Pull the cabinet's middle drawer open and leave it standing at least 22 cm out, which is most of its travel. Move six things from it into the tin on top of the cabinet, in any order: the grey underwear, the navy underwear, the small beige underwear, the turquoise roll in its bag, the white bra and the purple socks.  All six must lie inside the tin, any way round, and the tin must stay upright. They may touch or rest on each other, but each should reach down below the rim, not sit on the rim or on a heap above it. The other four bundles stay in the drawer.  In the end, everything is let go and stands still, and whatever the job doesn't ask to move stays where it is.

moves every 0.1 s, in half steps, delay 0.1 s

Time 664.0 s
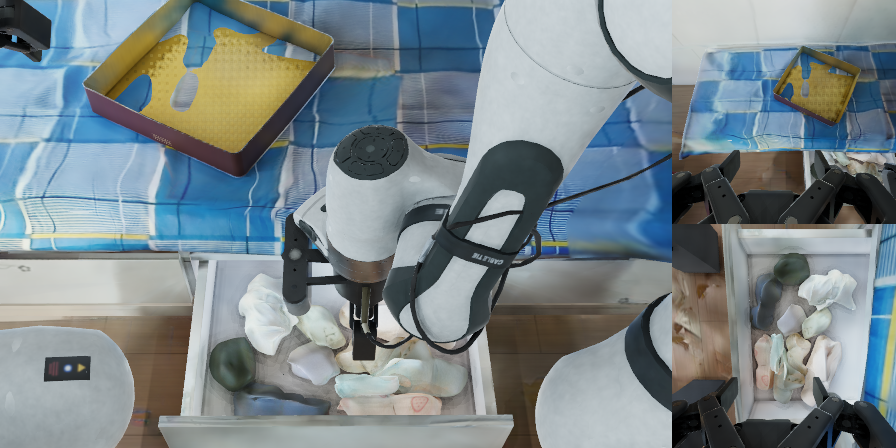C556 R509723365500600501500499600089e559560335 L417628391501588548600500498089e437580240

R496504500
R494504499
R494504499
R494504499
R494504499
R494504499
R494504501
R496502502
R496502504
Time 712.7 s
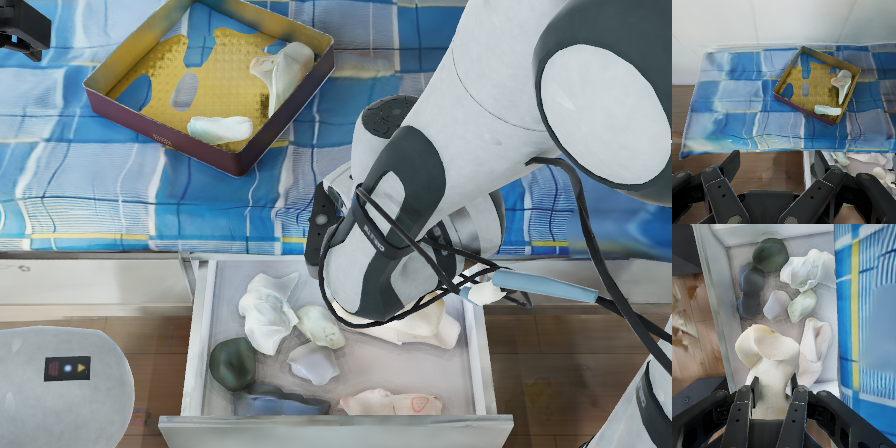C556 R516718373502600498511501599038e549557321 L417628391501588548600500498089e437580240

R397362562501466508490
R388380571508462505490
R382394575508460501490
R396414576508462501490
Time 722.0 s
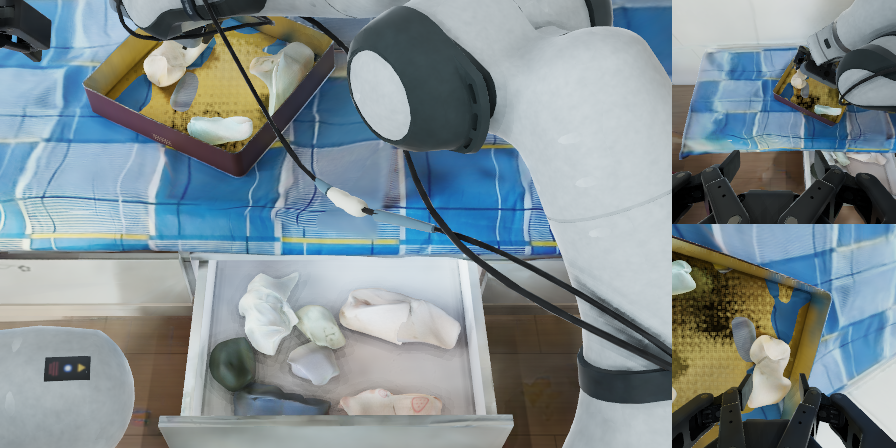C556 R438690464468591526410462522066e529595358 L417628391501588548600500498089e437580240

R543494392501492492500
R543492394501492492500
R541490393501492492500e537420449
R539490387501490494500e539420448
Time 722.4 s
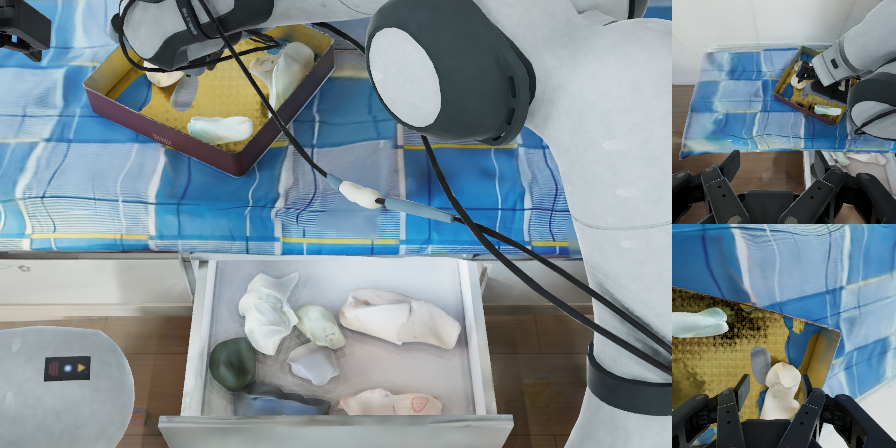C556 R440690450469592523408465518066e531585353 L417628391501588548600500498089e437580240

R535488405501494494500
R540488403500494496508
R540488401503494494508
R539490393503494494507
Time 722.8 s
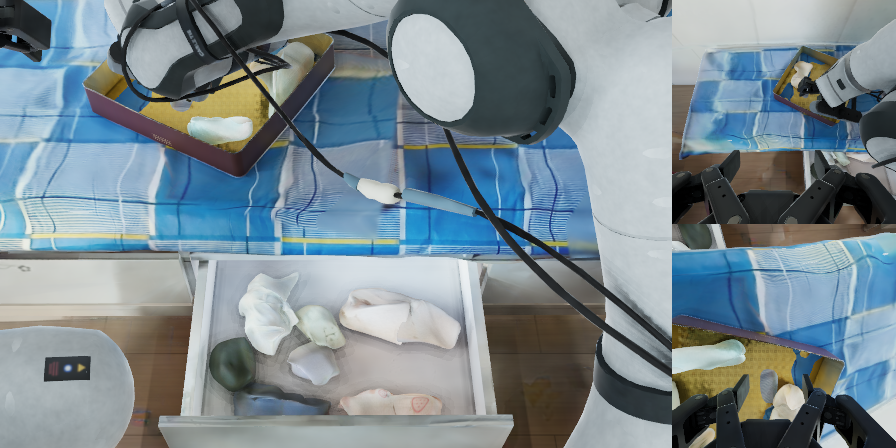C556 R441690439470593521407466514070e533579348 L417628391501588548600500498089e437580240

R537490409502496496500
R539492405502496496500
R542494404502494496500
R545496394503494494500
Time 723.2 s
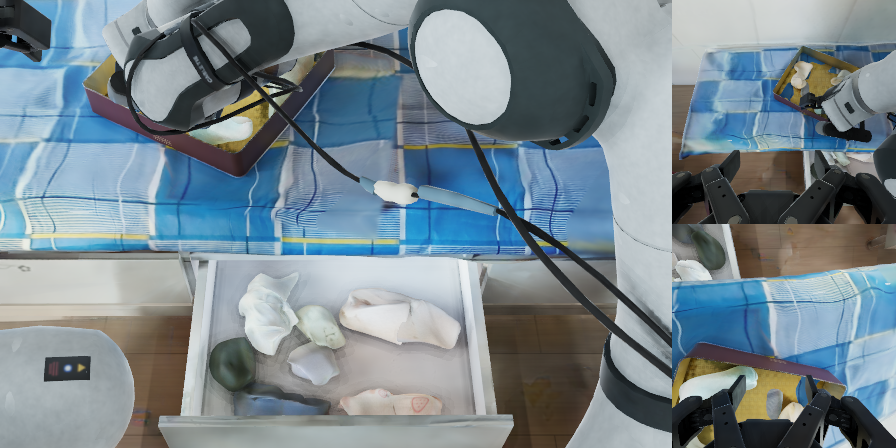C556 R442690427470594519406468510074e536573343 L417628391501588548600500498089e437580240

R539496411503494494500
R543500410503494494507
R547504410503494494507
R552510403503492494505
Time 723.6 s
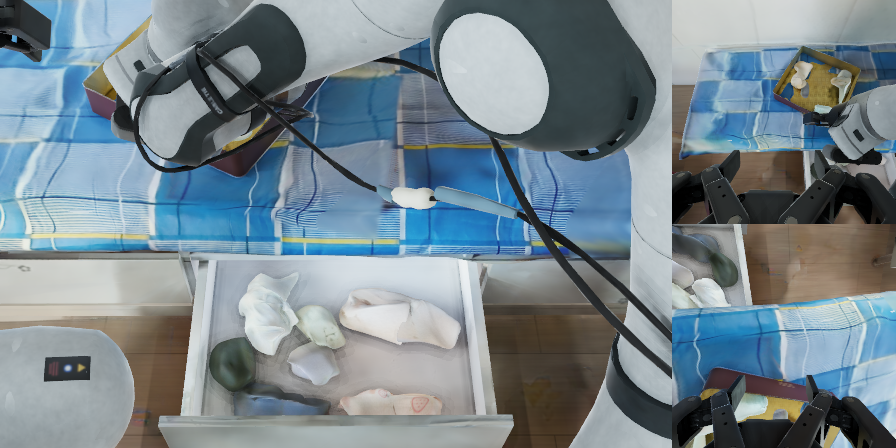C556 R445692415472594517405470506078e538569338 L417628391501588548600500498089e437580240

R548506420504494496500
R552512421504492496500
R558518421505492494500
R563526416505490494500
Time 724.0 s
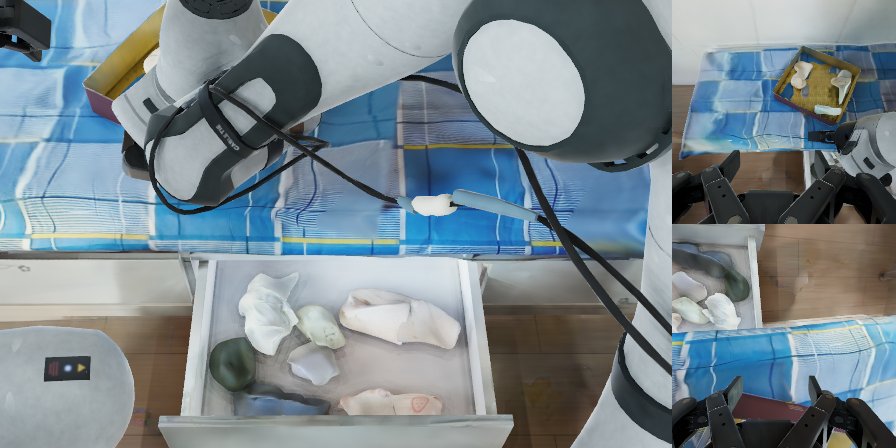C556 R449696403473595515404472502080e539566334 L417628391501588548600500498089e437580240

R555520431504490496500
R557524433504490496505
R562530438505488494505
R569538436505488494500
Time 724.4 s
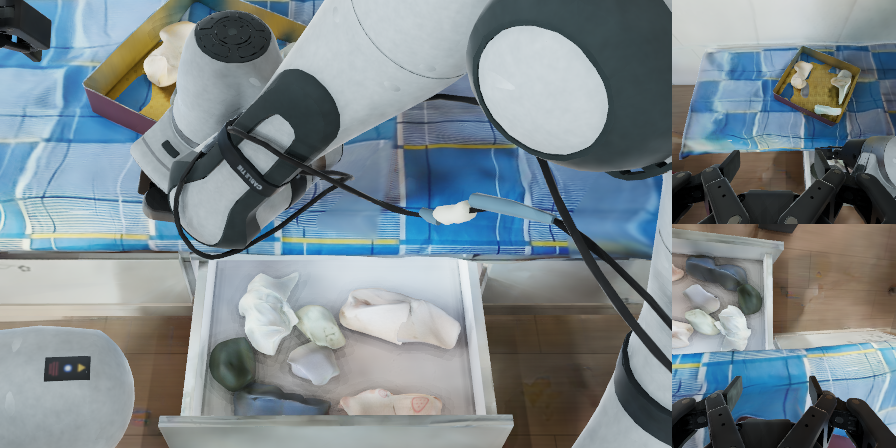C556 R455701394475596513403475497083e540564332 L417628391501588548600500498089e437580240

R559528448504490496500
R561534452504490496500
R565538456505488494500
R571548457505488494500
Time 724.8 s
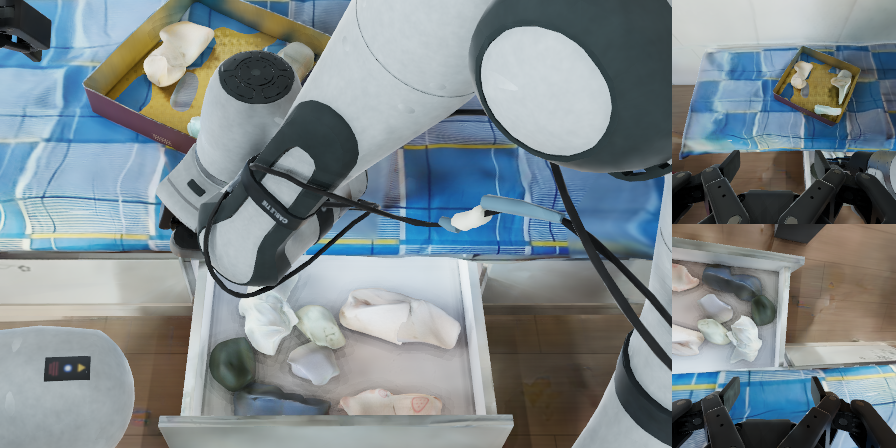C556 R462708387477596512403477492085e540564332 L417628391501588548600500498089e437580240

R562540466504490496500
R561548470504490496500
R561554472504490496500
R565564470504488496500
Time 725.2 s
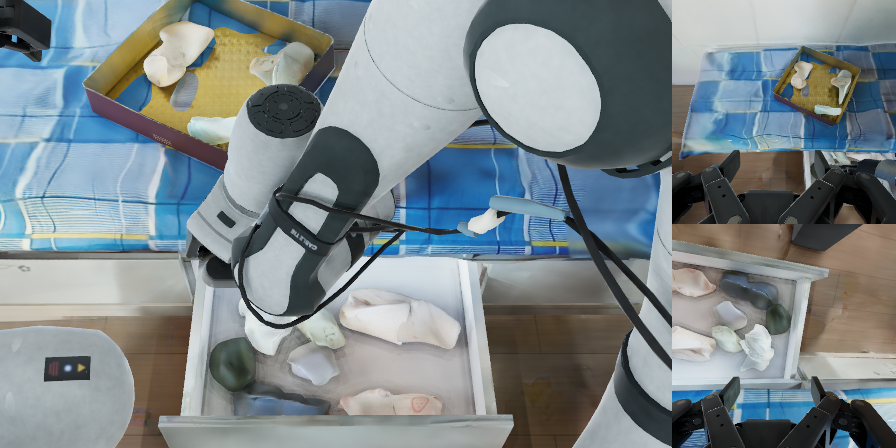C556 R470716382479597512403480487085e540565333 L417628391501588548600500498089e437580240

R555554475502490496500
R555556473502490496500
R557558475502490496500
R561564472504488496500
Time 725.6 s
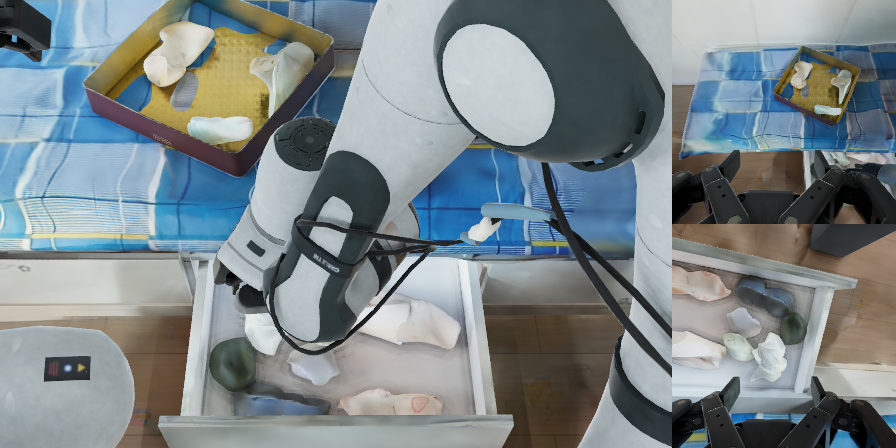C556 R478725379481598511403483483085e537568336 L417628391501588548600500498089e437580240

R553552475502490498500
R553556473502490498500
R555558475502490496500
R561564474502488496500
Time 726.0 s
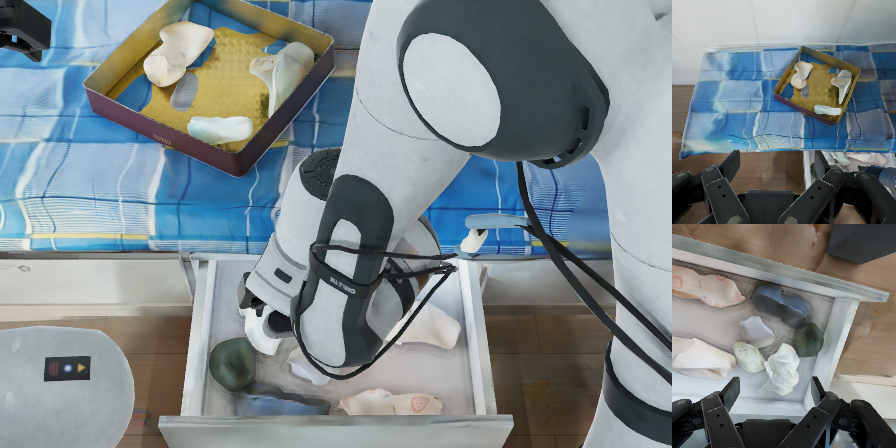C556 R485734376483598510403485479085e533573340 L417628391501588548600500498089e437580240

R551552475502490496500
R540554478502490498500
R532550483502492500500
R526548484502494500500
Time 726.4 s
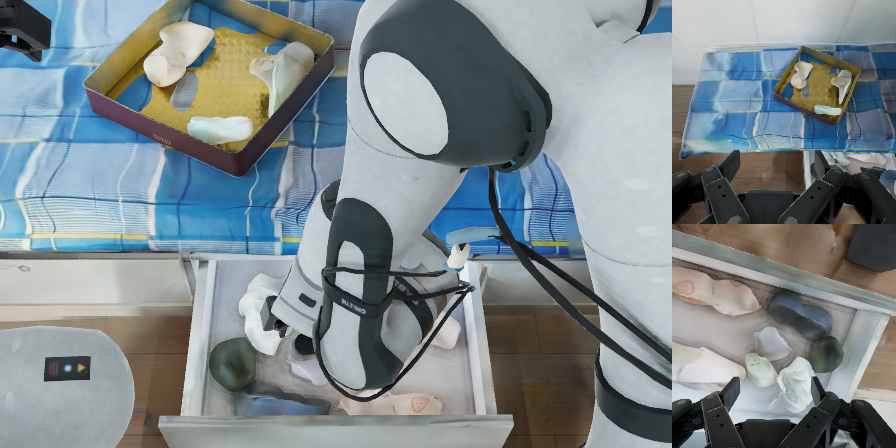C556 R492743373485598510404488474085e528579344 L417628391501588548600500498089e437580240

R521544488502494500500e463542512
R515536493502494500500
R510526497
R502520496
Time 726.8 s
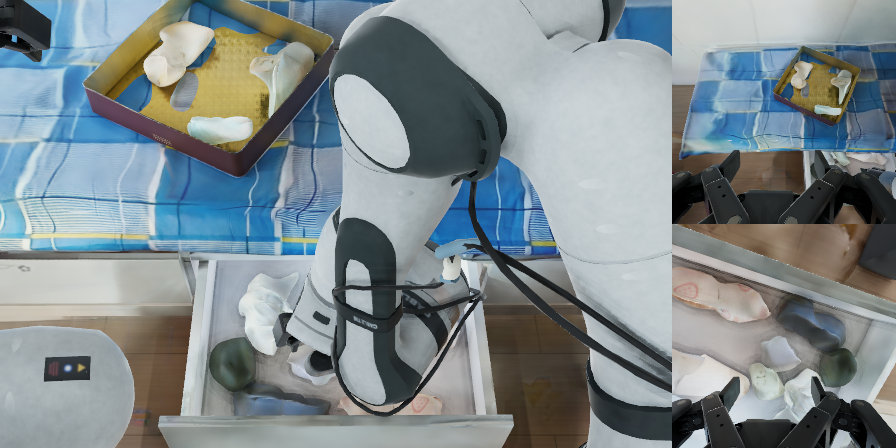C556 R496750372486599509405489471085e524585347 L417628391501588548600500498089e437580240

R498518498
R496516498
R496516498
R496516498
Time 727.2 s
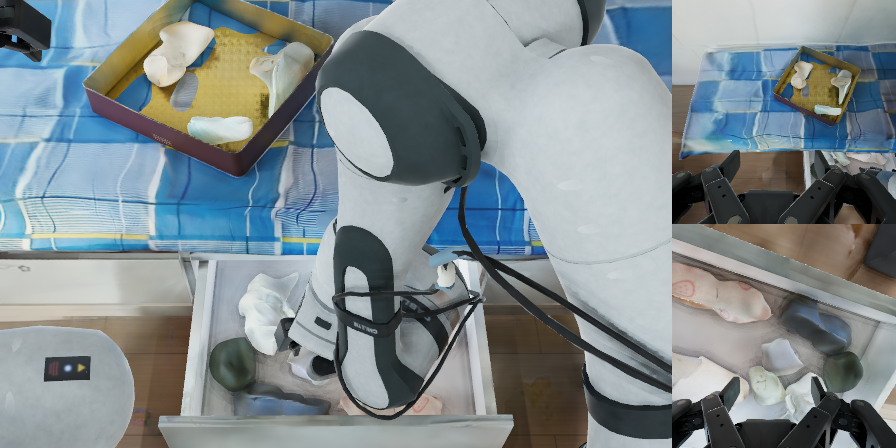C556 R496753372486599510405489470085e522588348 L417628391501588548600500498089e437580240

R498514496
R498508496
R500502496
R500498496
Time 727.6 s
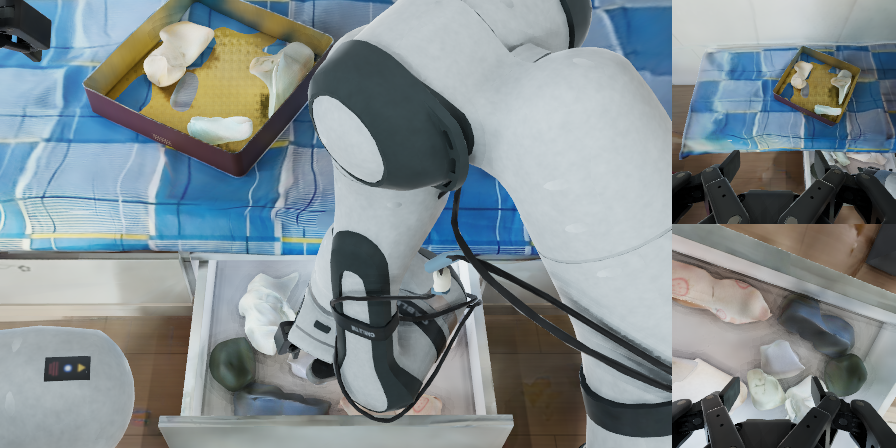C556 R496756372486599509405489470085e520591349 L417628391501588548600500498089e437580240

R500494496
R500494496
R501494494
R501494494
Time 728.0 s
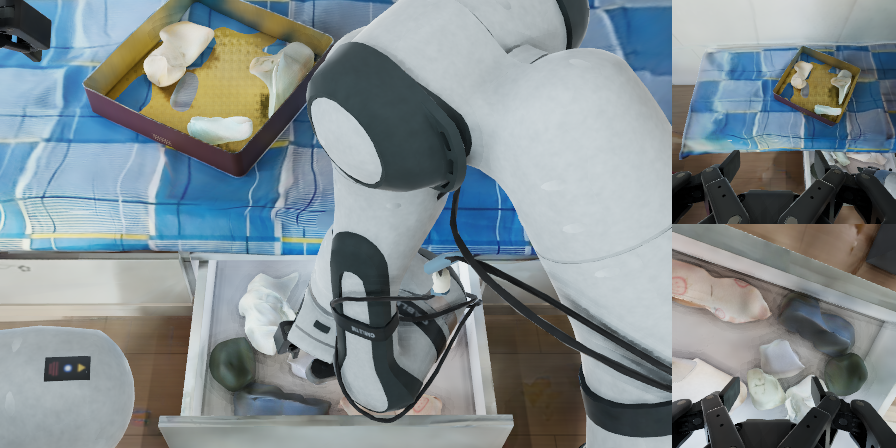C556 R495756373485598510405489470085e520591349 L417628391501588548600500498089e437580240

R503496492
R505496492
R505496494
R504496496
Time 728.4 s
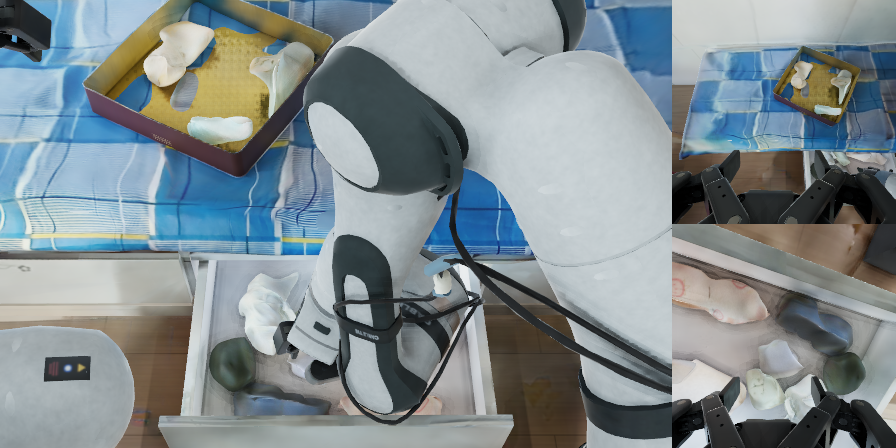C556 R495756372485598510405488471085e520591348 L417628391501588548600500498089e437580240

hold
hold
hold
hold
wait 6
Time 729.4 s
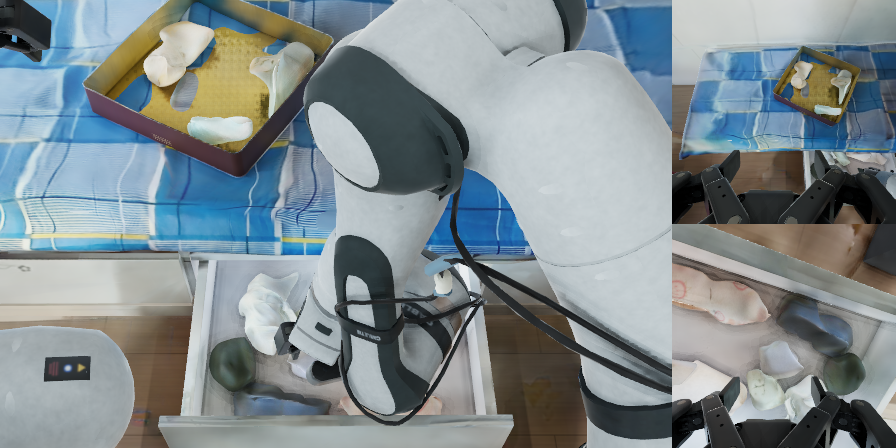C556 R495755372484598510405488471085e520591348 L417628391501588548600500498089e437580240

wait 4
R494516501498502498500
R488532503496506496500
R485554507496506496500
R481576508496506496500
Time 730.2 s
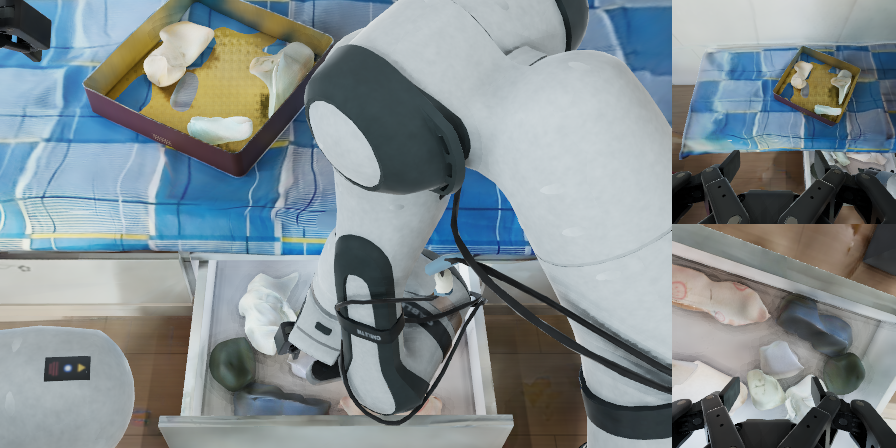C556 R495756372485598510405488472085e519592349 L417628391501588548600500498089e437580240

R481586508498506498500
R481590506
R483584506
R481576508
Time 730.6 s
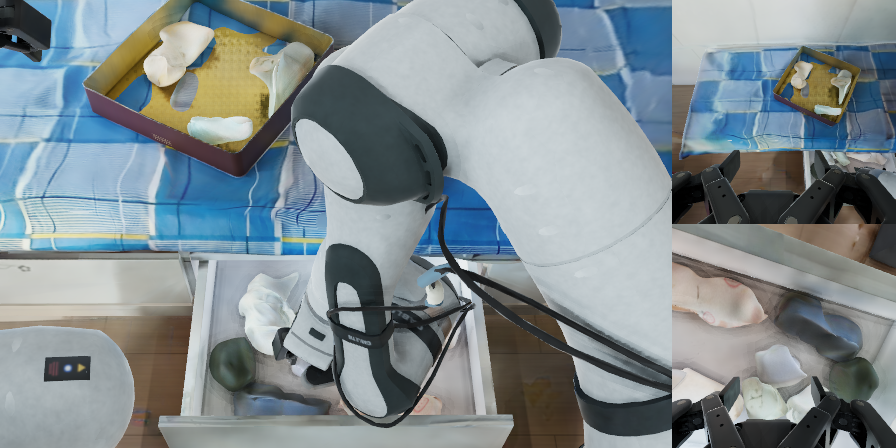C556 R495763372486599509404489473085e517598350 L417628391501588548600500498089e437580240

R481560508
R481546506
R483534504
R486528503
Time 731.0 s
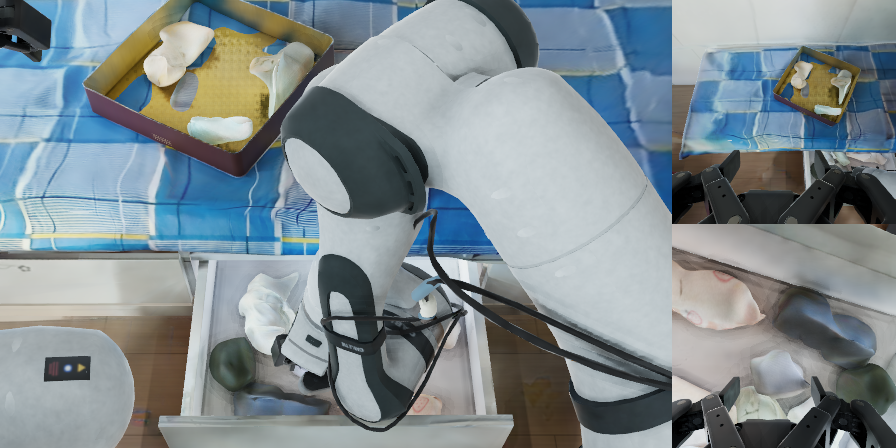C556 R494769373487599508404490473085e515603352 L417628391501588548600500498089e437580240

R488524503
R488522501
R488522501502504502460
R488522501502504502460
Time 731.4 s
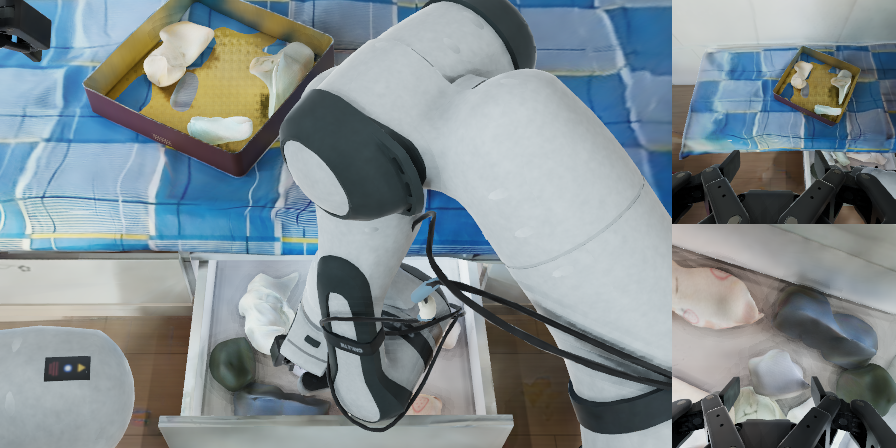C556 R493770373487599509404490473084e514604352 L417628391501588548600500498089e437580240

R490520499500502500460
R494516499500500500460
R500510502500500500460
R500508500500500500460
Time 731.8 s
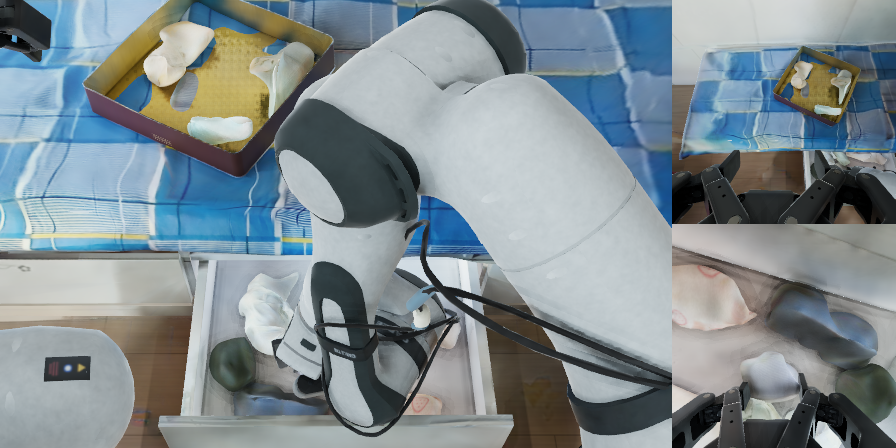C556 R492771373487599509404489474057e513606352 L417628391501588548600500498089e437580240

R500506500500500500460
R500506500500500500460
R500504500
R500504500
R500504500
R500504500
R500504500
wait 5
R498486496498500496490
R497466494495500493490
R495444489493498491490
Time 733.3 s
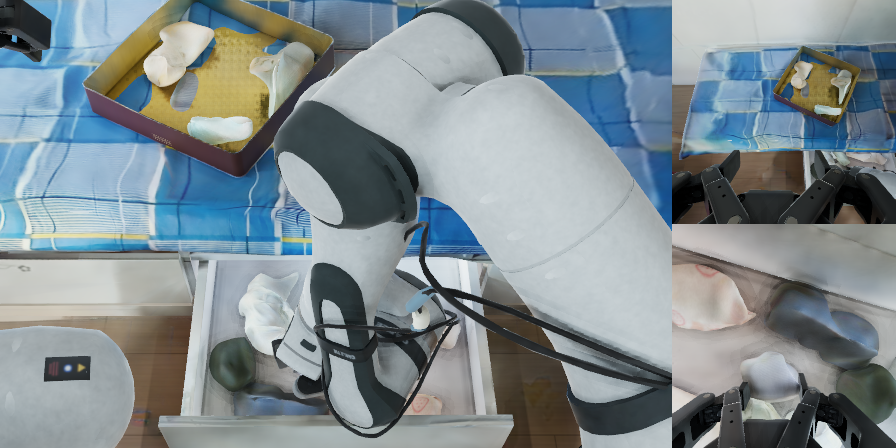C556 R492772373486599509404489475057e513606352 L417628391501588548600500498089e437580240

R495422485491498487490
R500398484489498485490
R506378480490500483490
R514358479492500483490
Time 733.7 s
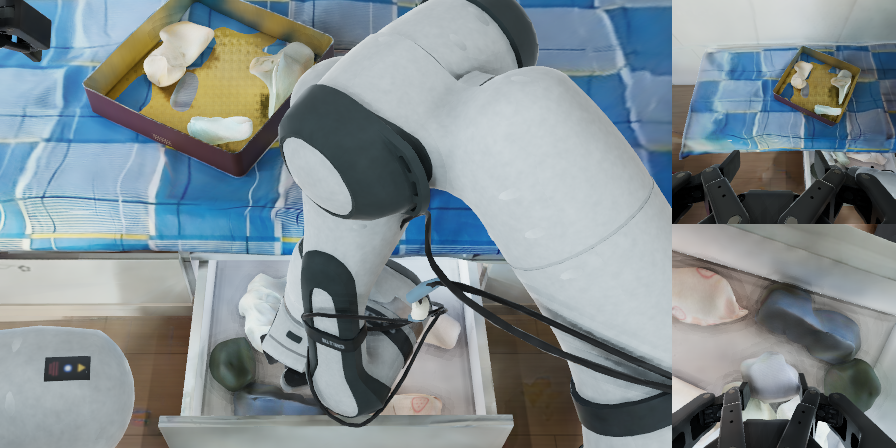C556 R489766373490599507404492474057e515599349 L417628391501588548600500498089e437580240

R520346478494498483490
R524338478496498481490
R526336476496498481490
R528330477498498484490
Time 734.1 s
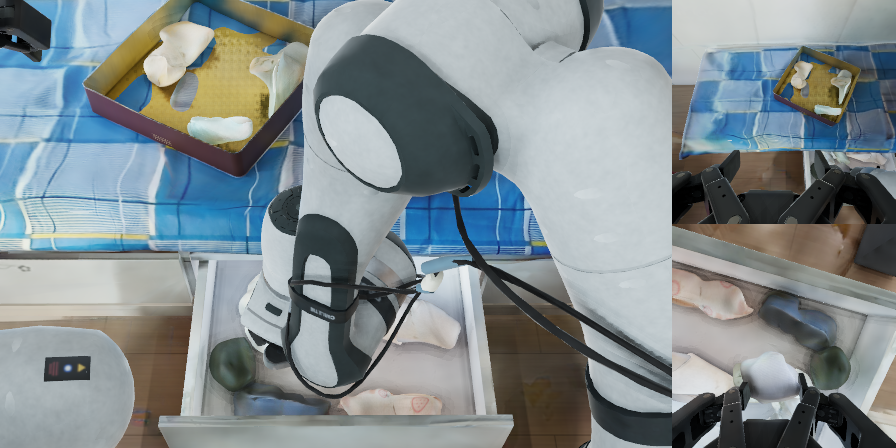C556 R487749373496600505404497474057e522583342 L417628391501588548600500498089e437580240

R530324477499498486490
R534366479501500488490
R536362481501500490490
R536358481501500490490
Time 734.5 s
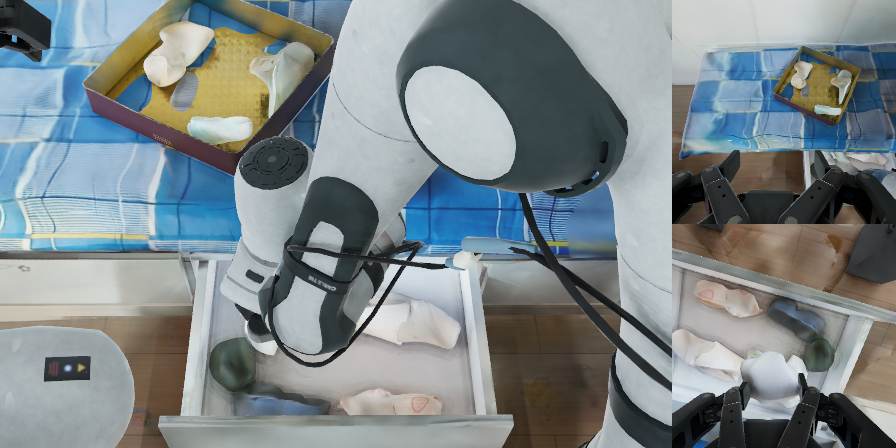C556 R485729372500600505404502473057e533568332 L417628391501588548600500498089e437580240

R529344491503508492490
R522330502503514494490
R512336517504528500490
R503346530506540505490
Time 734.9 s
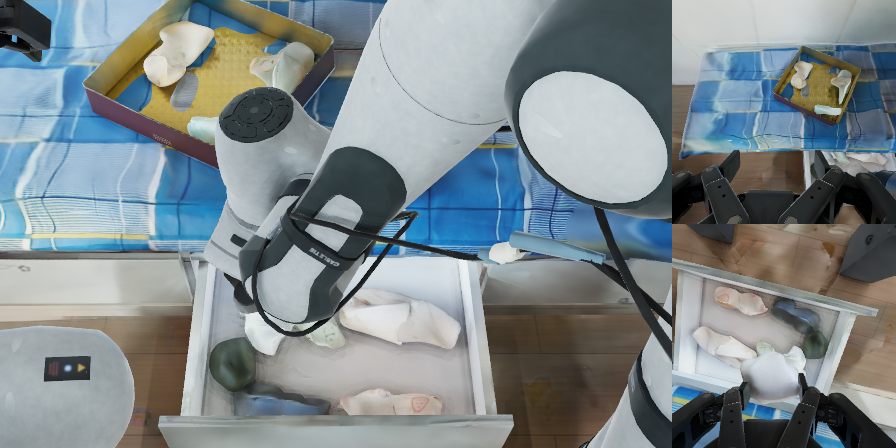C556 R484710373502600507403504477057e544559322 L417628391501588548600500498089e437580240

R491364549505546507490
R486376563505550507490
R487404575503544506490
R490426583502538504490
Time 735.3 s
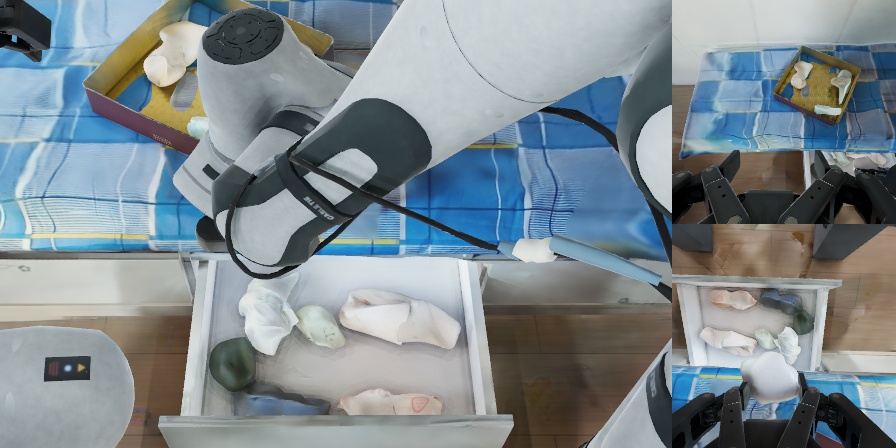C556 R478690382498599511400497502057e553555315 L417628391501588548600500498089e437580240

R494444586500534502490
R501464566500524500490
R499476570498522498490
R497484574498520498490
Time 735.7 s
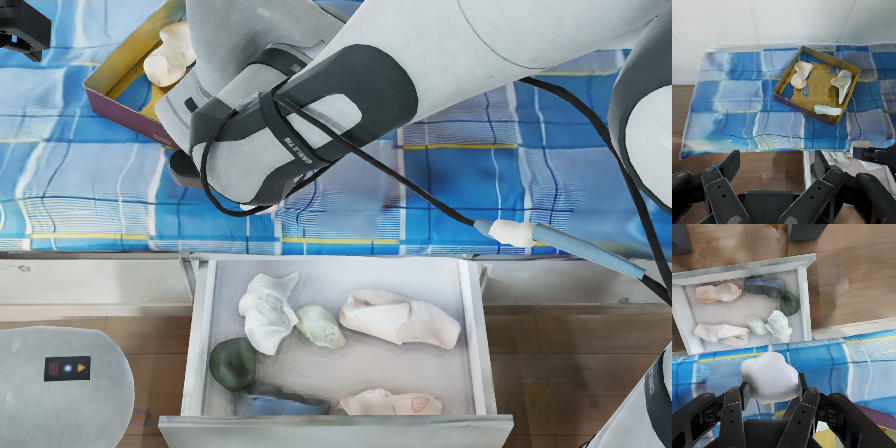C556 R475683392495599513401494514057e552555316 L417628391501588548600500498089e437580240

R491482588498522498490
R497486572498516498490
R496488578498516498490
R496490582498516498490
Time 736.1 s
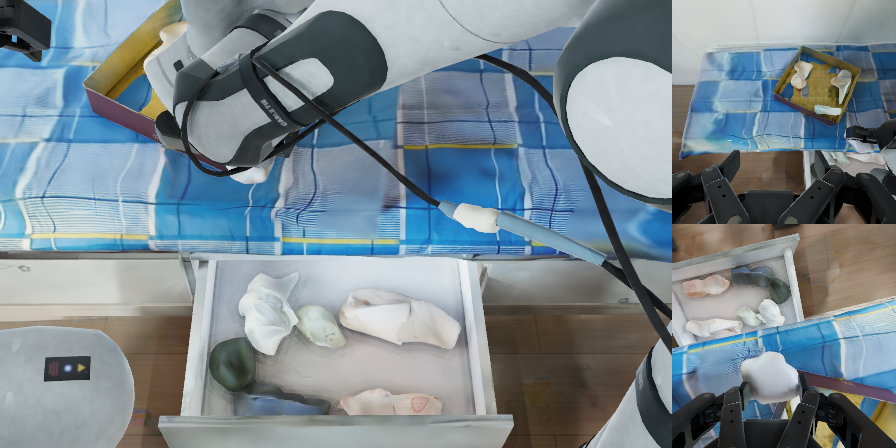C556 R472682403495599514403492523057e548557321 L417628391501588548600500498089e437580240

R493490592498516498490
R499490574496514496490
R496494578496514496490e481526550
R494494582496514498490e481530554
